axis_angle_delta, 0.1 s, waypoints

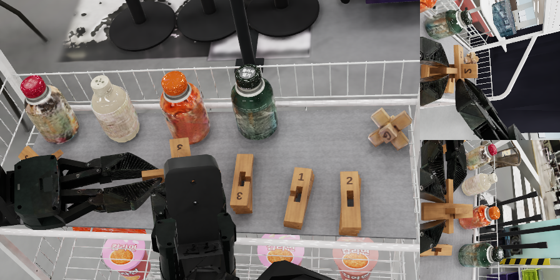R 495 -6 149, 82 34 -46, 27 -94 -20, 24. L 510 45 142, 31 -93 -20, -95 -28 -16, 8. Camera 151 -202 733, 56 24 -79, 14 -97 -19

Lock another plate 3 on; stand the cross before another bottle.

right position: 0.1 0.1 -0.4; rotation: -0.19 -0.89 0.41 0.5; gripper: 0.0
left position: 0.1 0.0 0.1; rotation: -0.63 0.02 0.78 0.1; gripper: 0.0
